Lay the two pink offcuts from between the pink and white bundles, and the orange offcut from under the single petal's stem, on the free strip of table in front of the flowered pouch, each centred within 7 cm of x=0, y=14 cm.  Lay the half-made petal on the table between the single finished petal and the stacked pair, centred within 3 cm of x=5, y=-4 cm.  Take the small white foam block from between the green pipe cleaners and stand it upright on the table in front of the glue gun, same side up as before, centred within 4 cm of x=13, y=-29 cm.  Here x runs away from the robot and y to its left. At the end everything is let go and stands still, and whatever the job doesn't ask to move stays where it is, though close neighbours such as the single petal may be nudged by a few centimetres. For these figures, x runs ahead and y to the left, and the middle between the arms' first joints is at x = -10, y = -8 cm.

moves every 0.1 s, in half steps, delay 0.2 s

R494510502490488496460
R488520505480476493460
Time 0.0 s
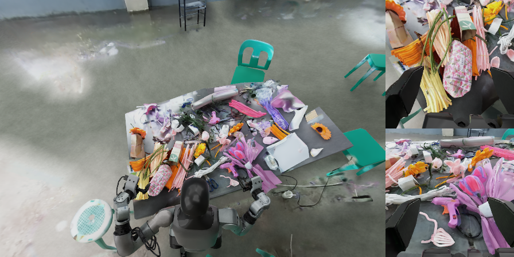C557 R570755335464527589593501537081e558763270 L430737321530561573593499463082e425723251

R484526507473468487460
R482530505473468485475e552456496
R482530505473468485487e552452496
R478528505475466487500
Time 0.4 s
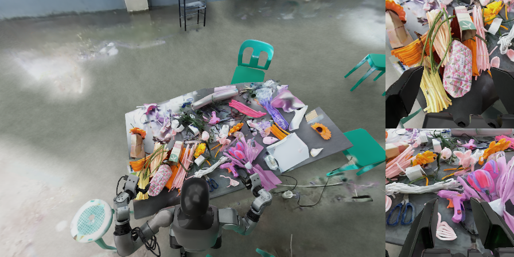C557 R568759336454542578586501551028e564759271 L430737321530561573593499463082e425723251

R480526507477466487500
R482526507477466485500
R484526505479468481500e535450520
R488526507481468479500e533446522
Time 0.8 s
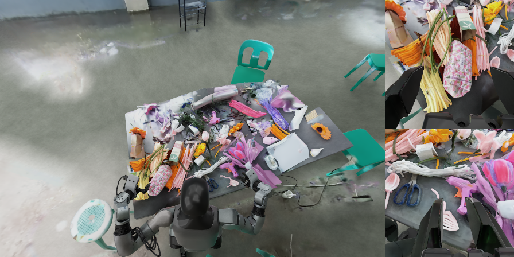C557 R564764337443559557572503569025e572750273 L430737321530561573593499463082e425723251

R484524507483466479500
R482524509483468481500
R486524507483468477500
R490526504483468473500e514454537
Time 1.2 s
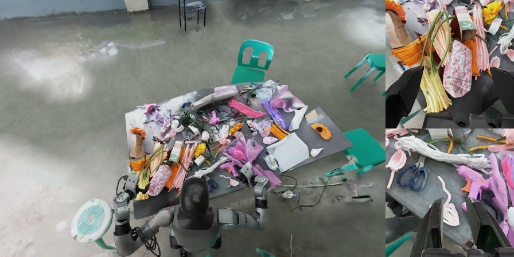C557 R561768339441572537557504582025e577742279 L430737321530561573593499463082e425723251

R494526506487468471500e512454537
R492526504487468473500
R486528507489468476500
R492524506491468472500
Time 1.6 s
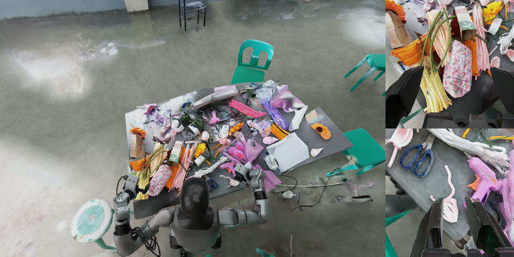C557 R559772340447583520541504591025e578737285 L430737321530561573593499463082e425723251

R496524508493468468500e496476538
R496524508495468468500e494476538
R502518504497480478500
R500516504499484482500
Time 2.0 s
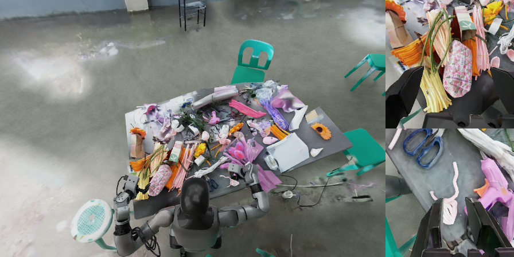C557 R556777341461592504520505598025e577735292 L430737321530561573593499463082e425723251

R498510510501484482500
R497506516503480480500e493484524
R501502512503486488500e497478516
R502504508503488488500
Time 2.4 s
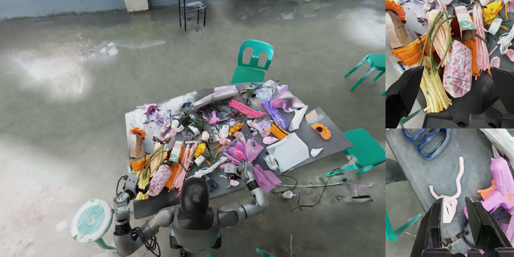C557 R555780342471596498509504599025e576733296 L430737321530561573593499463082e425723251

R496506508502488490500
R495502516505484486500
R497502516505486486500
R501496514506492490500
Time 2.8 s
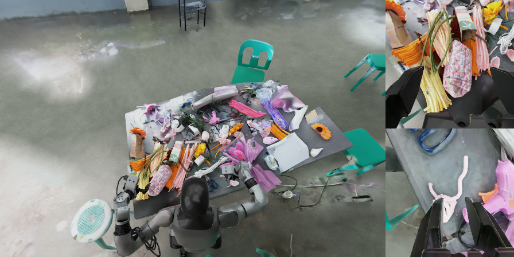C557 R554782342476597495502505600025e575732298 L430737321530561573593499463082e425723251

R501492512506496496500e498486508
R503488514506500498500e500484504
R501488512
R498490510
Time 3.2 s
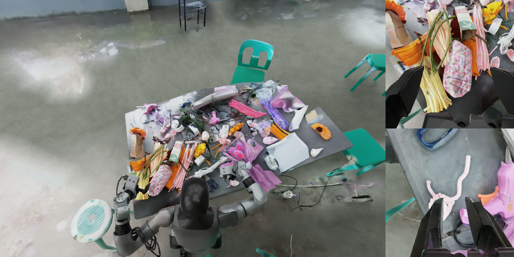C557 R554783342482598495498505600025e574732300 L430737321530561573593499463082e425723251

R499488514506502502500
R501488512506502502500
R500492510
R500496506
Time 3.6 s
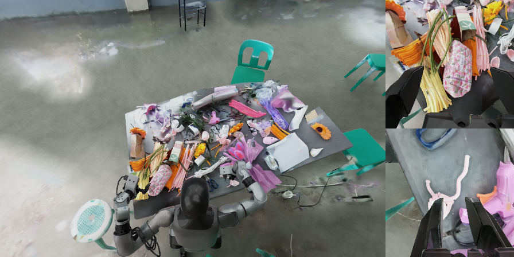C557 R554782343481598496498504600025e574731300 L430737321530561573593499463082e425723251

hold
hold
hold
R498516502500500500495
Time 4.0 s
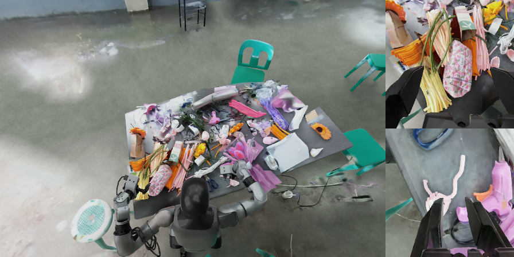C557 R554782343481598497499503600025e574731300 L430737321530561573593499463082e425723251

R496532504500500500495
R498546504
R504552502
R504550500
R504548498
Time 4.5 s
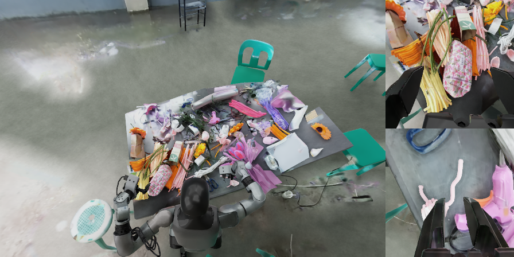C557 R553787344479598497499502600021e573734301 L430737321530561573593499463082e425723251

R504538496
R504532496
R504522496
R504518496
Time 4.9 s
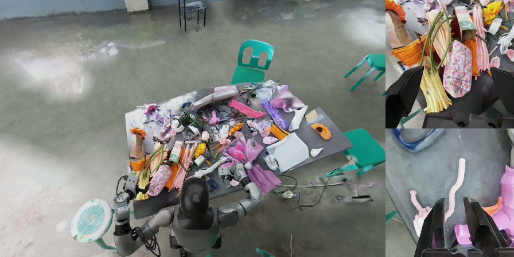C557 R553794345480598498500502600021e572737302 L430737321530561573593499463082e425723251

R502512494498498498480
R502510494498498498480
R504508494498498498492
R502506494498498498493
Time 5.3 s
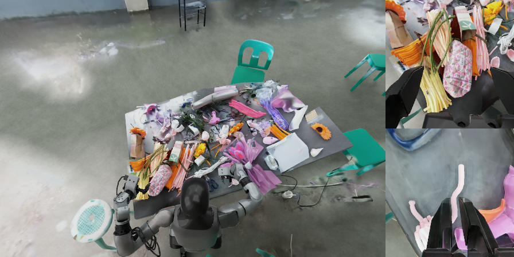C557 R553795345480598498500502600008e571738302 L430737321530561573593499463082e425723251

R502506494498498498493
R502506494498498496493
R502488494
R502470496
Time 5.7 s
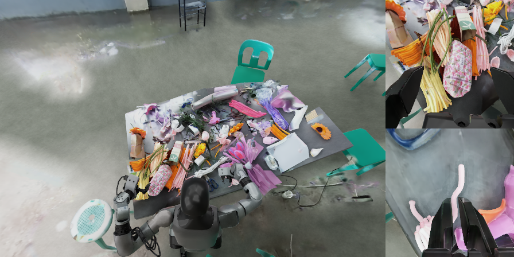C557 R553795345480598497499503600007e572737302 L430737321530561573593499463082e425723251

R498434498
R498406504e516444497
R494428502e512454497
R494468496
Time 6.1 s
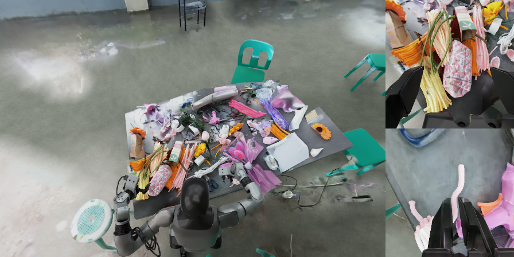C557 R554784345483599498498502600007e573733302 L430737321530561573593499463082e425723251

R492500492
hold
hold
R500496500
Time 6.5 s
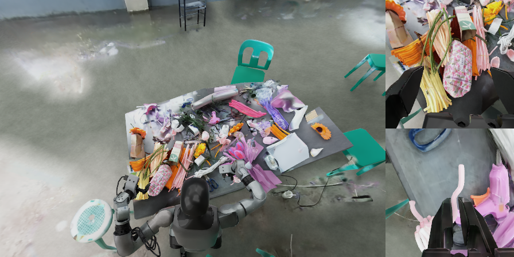C557 R553782344482598497498503600007e574730302 L430737321530561573593499463082e425723251

R500496500
hold
hold
hold
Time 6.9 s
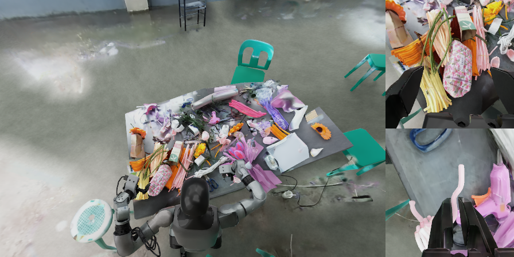C557 R553782344482598496499503600007e574730302 L430737321530561573593499463082e425723251

R473498489502486502493
R445500479502474502493
R445500477500472500493
R443504475500472498493
R437506471500468498493
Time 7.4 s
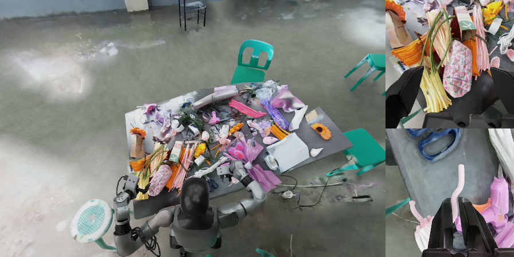C557 R546782342480598495487503599007e573730302 L430737321530561573593499463082e425723251

R443506473500470498493
R443506473500470498493e485498523
R437506471500466498493e479498529
R443508471498472498493
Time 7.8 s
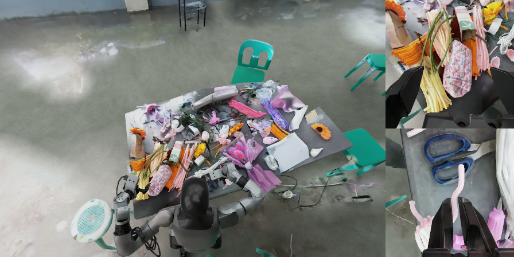C557 R536781338482598492471502596007e571731305 L430737321530561573593499463082e425723251

R440512463496470500493
R436510467498468498493
R445506473502470498493
R445506473502470498493
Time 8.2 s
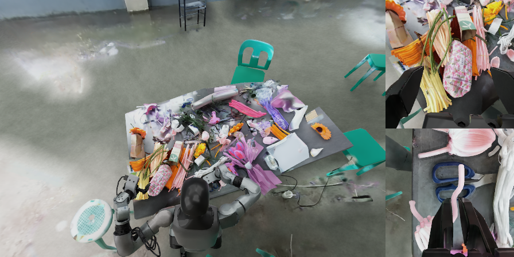C557 R525782333483598488454503589007e567731310 L430737321530561573593499463082e425723251

R441506471502468498493e460496536
R443506475500472500494e460492536
R447508470498472498494
R438512461496468498493
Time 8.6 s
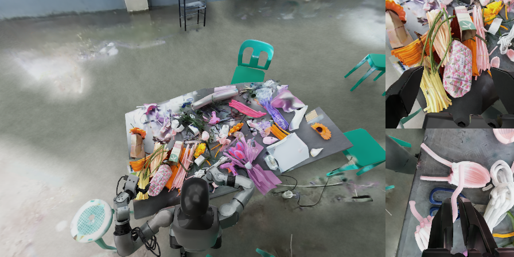C557 R514782329486598487437501578007e559733316 L430737321530561573593499463082e425723251

R444508469498472498493
R449508474500474498493
R441506475502470498493
R445506479502472500494e443490523
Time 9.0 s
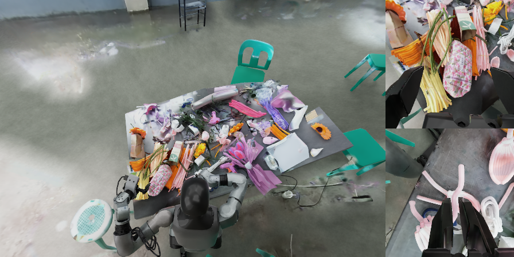C557 R505783324489598483426503568007e552732321 L430737321530561573593499463082e425723251

R445506477502472498493e439486521
R440508469498468498494
R444508467496470500493
R457520480500478498494
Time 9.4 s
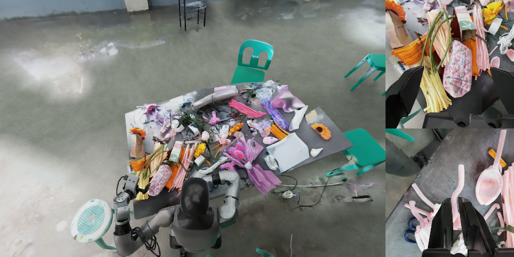C557 R493783320492598483414502552007e542731324 L430737321530561573593499463082e425723251

R461530482500480498493
R461534482500478500493
R476524495502486500494
R488524497502492500494e482502499
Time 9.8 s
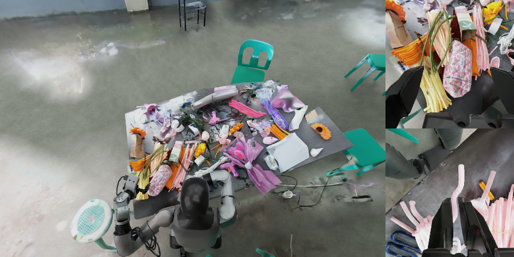C557 R485787316495598480408503540007e533733325 L430737321530561573593499463082e425723251

R494528498e488504499
R498528496
R498526492
R498522492
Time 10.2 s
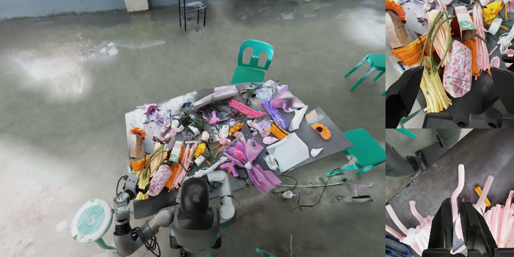C557 R484790317495598482408503539007e530734324 L430737321530561573593499463082e425723251

R496522494
R498520494
R496520494
R498514496
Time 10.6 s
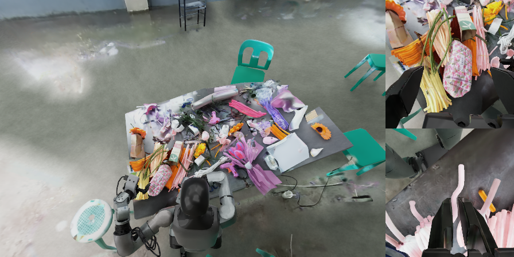C557 R484794316496598481408504539007e530735324 L430737321530561573593499463082e425723251

R496510496502496502514
R498506496502496502513
R498504496502496500510
R498504496
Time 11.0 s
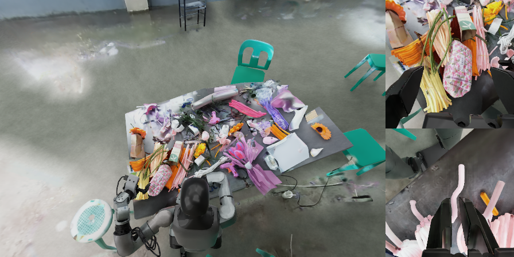C557 R484795316495598481408503539018e530736324 L430737321530561573593499463082e425723251

R498504496
R498502496
hold
hold
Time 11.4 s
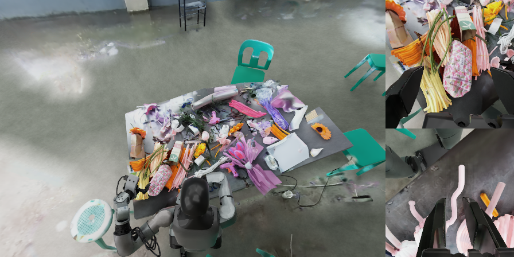C557 R484795316495598482408503538019e529736323 L430737321530561573593499463082e425723251

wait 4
R500468500
R500436500
R488430505502488500500
R480446505502476496500
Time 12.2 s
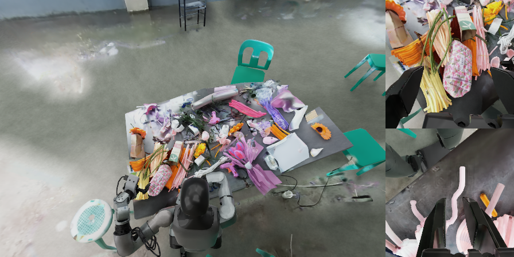C557 R484791316496599483407502537019e529734324 L430737321530561573593499463082e425723251

R474474511504464494500
R475492513506462494500
R475504519508460494500
R477510523512458493500e456480492
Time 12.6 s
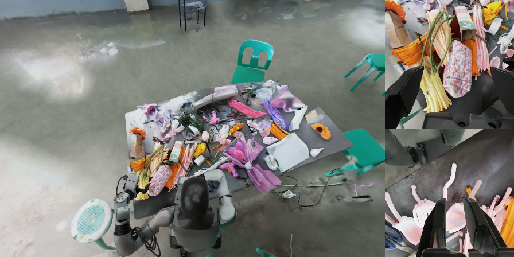C557 R480784317501599485402504519019e524729324 L430737321530561573593499463082e425723251

R477510525512462493500e457480490
R483510521510470496500
R487508513504476498500
R493504514504486498500
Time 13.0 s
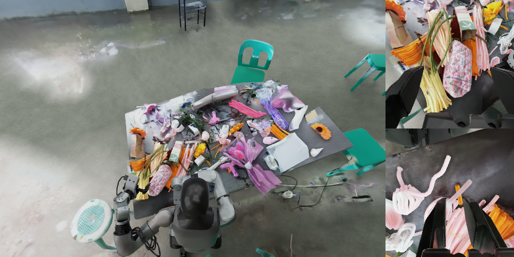C557 R475786319508599493401507493019e517727323 L430737321530561573593499463082e425723251

R491502514506486498500
R489502515506484500500
R489504515508482500500
R489504517508482500500e478488491
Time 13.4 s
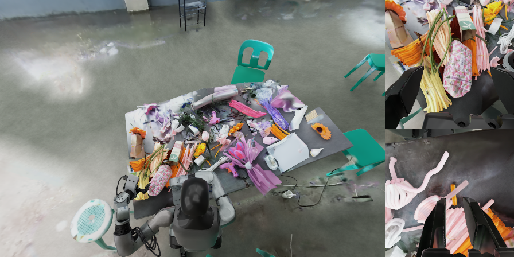C557 R473787320509600496402508484019e514727321 L430737321530561573593499463082e425723251

R493502512506488498500e482488493
R498500510
hold
R500498504
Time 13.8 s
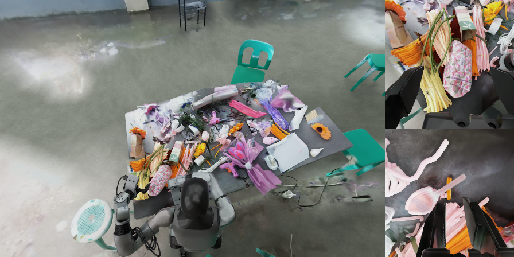C557 R471788322510600501404510475019e511726320 L430737321530561573593499463082e425723251

R502498504
R502498504
hold
hold
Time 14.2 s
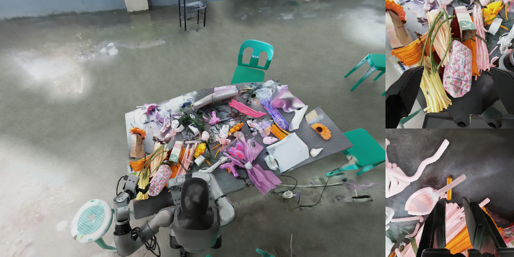C557 R471788322510599501404510475019e511726320 L430737321530561573593499463082e425723251

hold
hold
hold
hold
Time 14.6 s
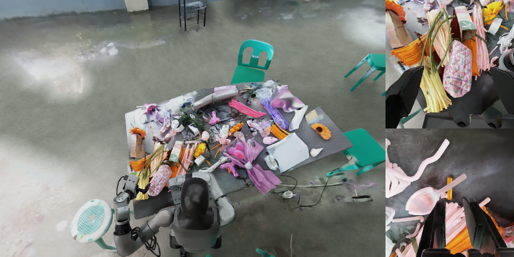C557 R471788322510599501403510476019e510726319 L430737321530561573593499463082e425723251

hold
R488514497502502496500
R478526493504504490500
R486536497504504490500
R498538500500504494500
R514528509
R518518507
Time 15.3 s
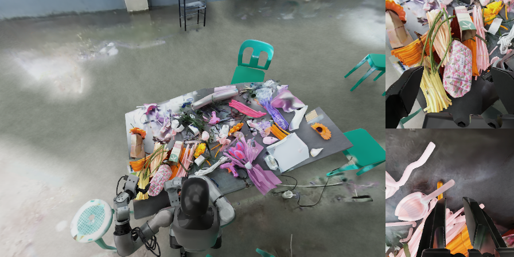C557 R469793321514599500403514479019e506729316 L430737321530561573593499463082e425723251

R524510507
R524508501
R516516499
R506522498
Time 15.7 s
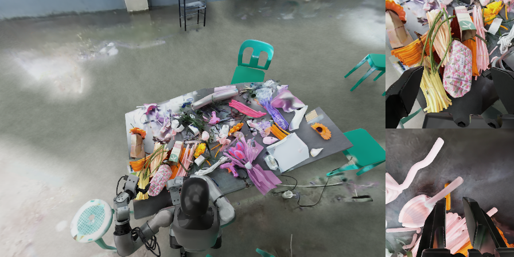C557 R472795322514599500403514479019e508731317 L430737321530561573593499463082e425723251

R502522498
R502518502
R502512500502496500481
R500508498502496500481
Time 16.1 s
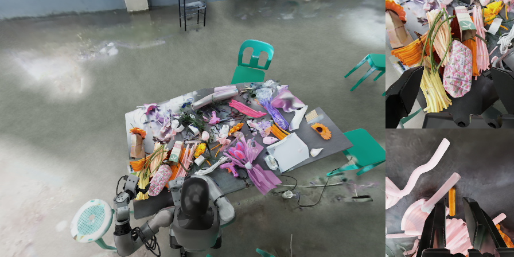C557 R473797322514599500403514479019e508732317 L430737321530561573593499463082e425723251

R504506498502498498492
R504506498502498498495
R504506498502498498495
R504506498502498498495
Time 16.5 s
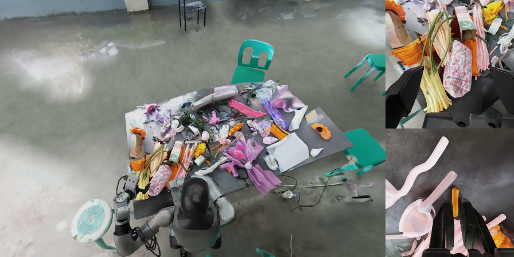C557 R472798322513599500403513479006e508731317 L430737321530561573593499463082e425723251

R498498496
R492488494
R482466493
R473448489
R479462489
R489484488
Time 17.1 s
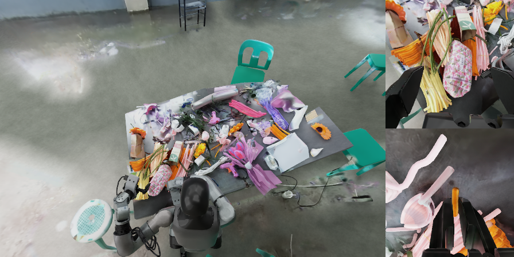C557 R470792323514599503403515478006e507730317 L430737321530561573593499463082e425723251

R498498490
R498500492
R498500494
hold
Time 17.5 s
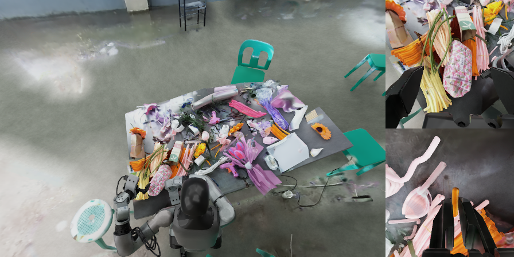C557 R469790322514599502403514478006e506728317 L430737321530561573593499463082e425723251

hold
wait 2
R479500477496514502495
R460500454490528506495
R462500460492526506495
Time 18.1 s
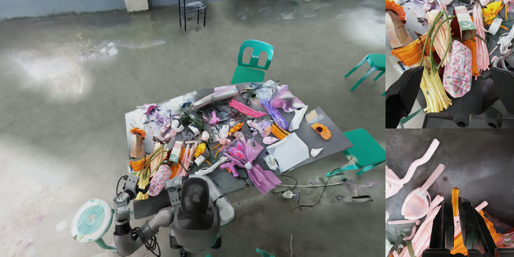C557 R467790319514599500403513481006e505729315 L430737321530561573593499463082e425723251

R462498462492532508495
R456498456492536508495
R464500460492530508495
R464502468494530508495
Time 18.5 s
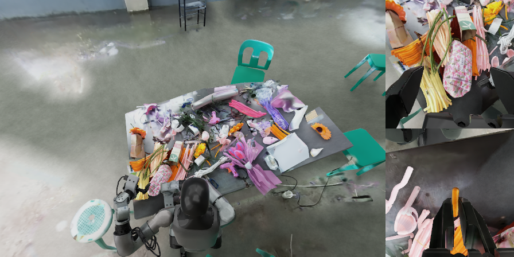C557 R461790312509599494400509496006e502730312 L430737321530561573593499463082e425723251

R464502468494528508495
R464502466494528508495
R475502477496520506495
R488514491498514504495
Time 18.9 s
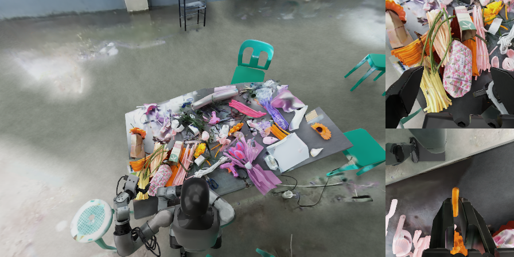C557 R454790305503599489401504513006e498732308 L430737321530561573593499463082e425723251

R492522494498508502495
R496526496
R496522500502504500495
R498520500
